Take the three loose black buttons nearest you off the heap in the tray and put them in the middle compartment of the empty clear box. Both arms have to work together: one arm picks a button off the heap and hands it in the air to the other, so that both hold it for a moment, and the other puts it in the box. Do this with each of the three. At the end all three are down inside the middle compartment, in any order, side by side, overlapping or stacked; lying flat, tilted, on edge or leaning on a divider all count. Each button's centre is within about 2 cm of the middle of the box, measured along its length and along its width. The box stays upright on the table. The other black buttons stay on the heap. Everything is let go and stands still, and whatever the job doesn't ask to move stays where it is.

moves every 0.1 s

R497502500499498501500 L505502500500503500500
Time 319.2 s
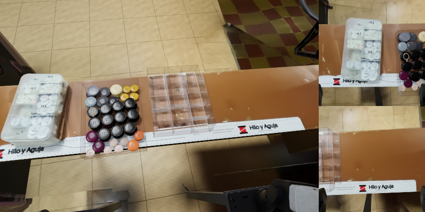C565 R583568312495589545600501510098 L424565292494588547599501511098

R494504501498495501500 L510504500499506501500
R486510501496488503491 L523510500498514502491
R478516502494482505491 L534514501498522504491
R467523502492475507485 L548521501498528505487
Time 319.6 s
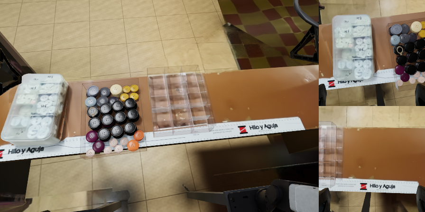C565 R580571313489591540598503520087 L432570292500590544600501496088

R457527503491470508489 L557525501499531506491
R449531503491467509485 L562530500498532506487
R445533503491466509489 L561534499498532507491
R444534504491466510485 L559537499498531507487
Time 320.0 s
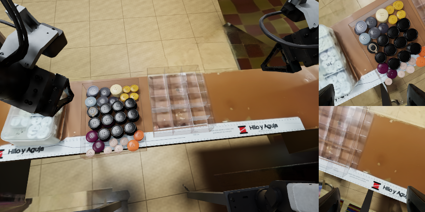C565 R566582314472594522586514549067 L454582292512591539591505459071

R444534505492467510489 L558540499498531507490
R444534505492467510485 L555543500497531506486
R444533504492467511489 L553549500496531507491
R446531504492467511485 L545550499495532507487
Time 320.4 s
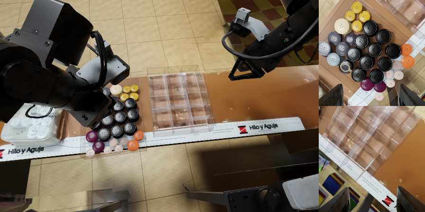C565 R551594315463593501567526569049 L471595292518593532575508434056

R448527506493467512489 L539549498496533507491
R453519507495467513485 L529545498497529505495
R458514506495468513489 L524541497497527504500
R465509505498470513495 L516534496497519502500
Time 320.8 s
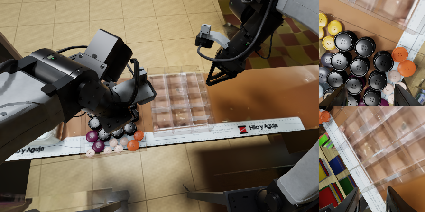C565 R537606316459587473535542584029 L482612292519596522550510414047

R469507506501472514500 L512529496498513501500
R476502505504478512500 L508521496499508499500
R481499504505483511500 L507515496499505499500
R486495502504490508500 L506508497499504499500
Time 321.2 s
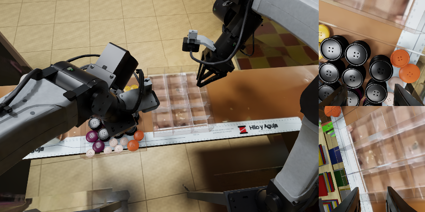C565 R532609317459584465513543589029 L483618292519596520544510411047

R489494502503494506500 L506505497499503498500
R491494502501497505500 L505503498499503498500
R491495502501499504500 L505502498499503498500
R492495502500499504500 L505502498499503498500
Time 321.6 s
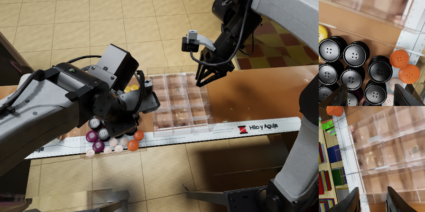C565 R531609317459584465510542590029 L483619292520596520543510410047

R492496502500499504500 L505502498
R493496502500500503500 L504502498
R495498500 L503501498
R497498500 L502501499
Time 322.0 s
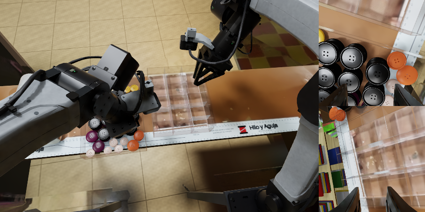C565 R529608318457583465508542590029 L484619291521596519542509410047

hold
hold
hold
hold
L500506499499499501500
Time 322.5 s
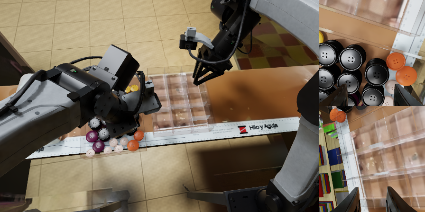C565 R529608318456583465508542590029 L485619291522596519541508409047

L500512498497499502500
L499512497497499502500
L499511498497499502500
L499509499498499502500
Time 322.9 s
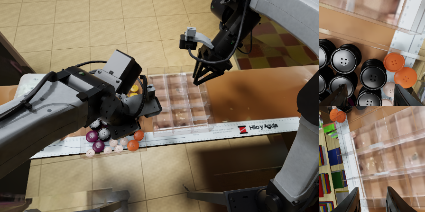C565 R529608318456583465508542590029 L485623290520597515540506409047

L500509499498499502500
L499509499498499502500
L499508500498498502500
L498508500497498502500
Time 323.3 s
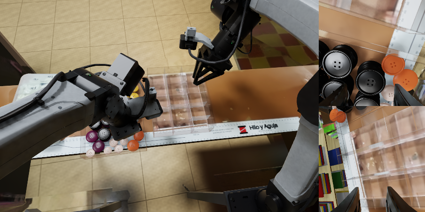C565 R529608318456583465508542590029 L485626290519598512540504408047

L498508500496498503500
L499504501497498502500
L499500502
L500495504
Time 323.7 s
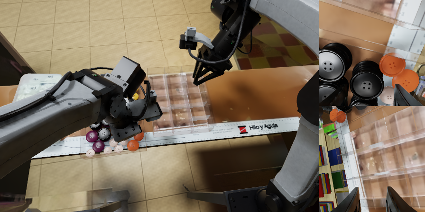C565 R529608318456583465508542590029 L485629289516598508540501408047

L500494504
L500494504
L501494504
L501494505
L501495505
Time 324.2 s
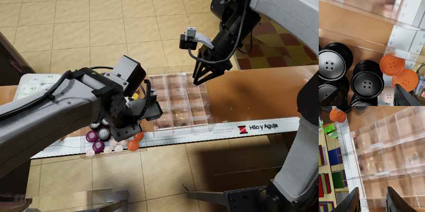C565 R529608318456583465508542590029 L485629289516598509540501408047

L500497503
L500498502
L499499502
L499499502
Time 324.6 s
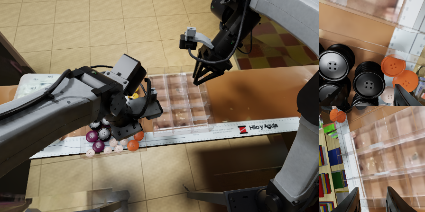C565 R529608318456583465508542590029 L485628290517598509541501409047

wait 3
L500503499
L500505499499500501500
L499508498498500502500
L499511498497500502500
L499510498497500502500
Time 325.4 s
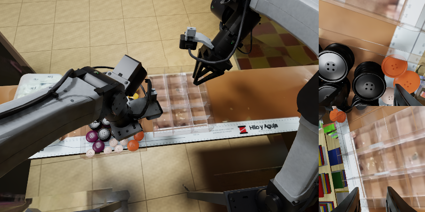C565 R529608318456583465508542590029 L485630289515599508541501409047

L499508498497500502500
L499507498
L500505499
L500504498
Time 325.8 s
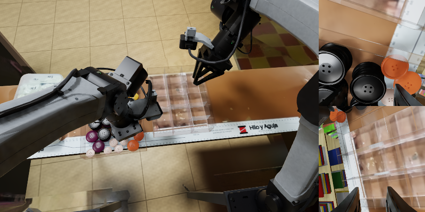C565 R529608318456583465508542590029 L484631289514599506541500409047

L500504499
L500504499
L500504499
L500503499
L500503499
L500502499
L500502499
L500502499
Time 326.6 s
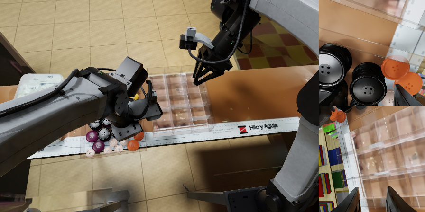C565 R529608318456583465508542590029 L484631289514599506541499409047

L500502498
L500501498
L500501498
L499501498
L499501498
L499501498
L499501498
L499501498
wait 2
